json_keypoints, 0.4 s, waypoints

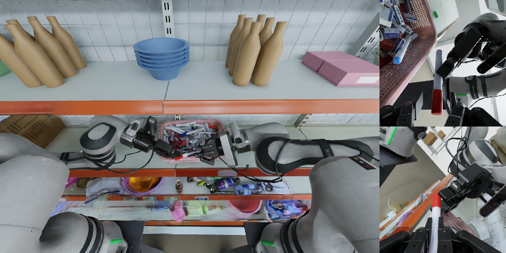R 288 2 143, -4 94 -34, 67 28 69, 13. L 274 58 143, -26 -91 -31, -32 -23 92, 45. Camera -29 2 622, 70 1 -71, 1 -100 -1
{"right": {"points": [293.0, -110.5, 183.9, 276.8, -2.5, 131.5, 298.9, 6.8, 154.1]}, "left": {"points": [305.0, 167.7, 180.8, 263.7, 50.6, 173.4, 284.4, 65.3, 113.2]}}

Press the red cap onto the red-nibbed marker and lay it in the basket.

{"right": {"points": [293.5, -110.8, 183.6, 281.8, -1.0, 135.6, 295.2, 4.6, 149.3]}, "left": {"points": [305.8, 177.1, 183.5, 264.6, 60.0, 176.2, 285.1, 74.7, 116.1]}}
